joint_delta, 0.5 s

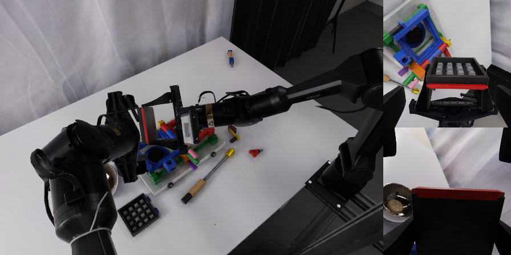R joints 34 102 -58 -26 -31 -21, 354 83 230, 57 80 -18, 67 -33 67, 84. L joints -15 74 -68 -31 54 -61, 313 137 283, 47 -50 -73, 68 -32 66, 98. Camera 0 227 697, 49 -37 -79, -60 -80 0

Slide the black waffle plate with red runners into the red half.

R509510507502468491486 L500500500500500500501
